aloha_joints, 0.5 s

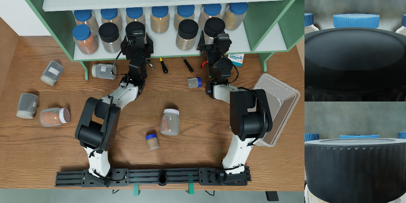R joints 5 121 62 72 2 0, 567 -212 263, 97 4 25, 4 -100 -1, 83. L joints -23 116 70 43 -28 -1, 558 108 257, 99 10 -2, 10 -99 -1, 84. Camera 22 34 916, 35 1 -94, -1 -100 -2
[-0.401, 2.020, 1.229, 0.749, -0.483, -0.015, 0.91, 0.094, 2.110, 1.088, 1.261, 0.040, -0.004, 0.90]

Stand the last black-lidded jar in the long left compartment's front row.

[-0.400, 2.021, 1.236, 0.747, -0.482, -0.015, 0.77, 0.093, 2.112, 1.089, 1.263, 0.037, -0.001, 0.76]
